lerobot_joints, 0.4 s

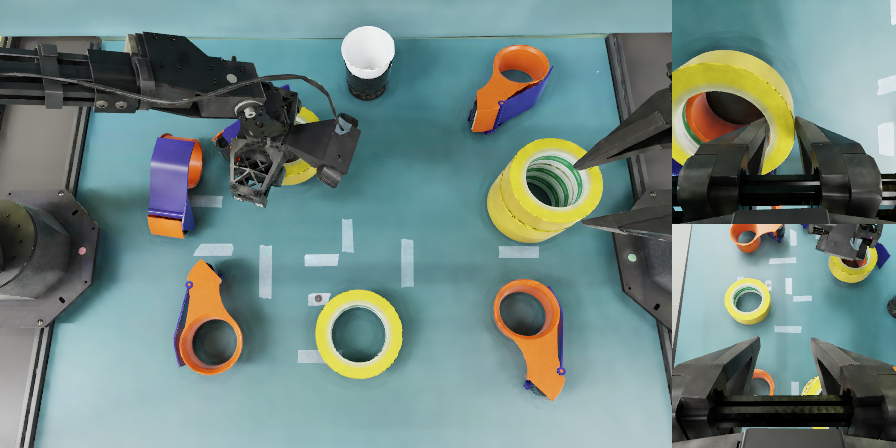R joints 1 -45 33 -1 56 2, -5 -201 324, -1 71 -70, 100 0 -1, 44. L joints 18 14 19 0 57 35, 126 111 59, 0 1 -100, -96 28 0, 20. Camera -135 -4 679, 28 4 -96, 1 -100 -4
{"right_j1.pos": 1.1, "right_j2.pos": -44.9, "right_j3.pos": 33.2, "right_j4.pos": -1.0, "right_j5.pos": 56.3, "right_j6.pos": 2.1, "right_grip.pos": 70, "left_j1.pos": 17.8, "left_j2.pos": 14.3, "left_j3.pos": 19.0, "left_j4.pos": 0.1, "left_j5.pos": 56.9, "left_j6.pos": 35.4, "left_grip.pos": 32}

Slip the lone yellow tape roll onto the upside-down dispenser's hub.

{"right_j1.pos": 1.1, "right_j2.pos": -44.9, "right_j3.pos": 33.2, "right_j4.pos": -1.0, "right_j5.pos": 56.3, "right_j6.pos": 2.1, "right_grip.pos": 71, "left_j1.pos": 18.2, "left_j2.pos": 13.4, "left_j3.pos": 18.8, "left_j4.pos": -0.2, "left_j5.pos": 56.9, "left_j6.pos": 36.0, "left_grip.pos": 80}
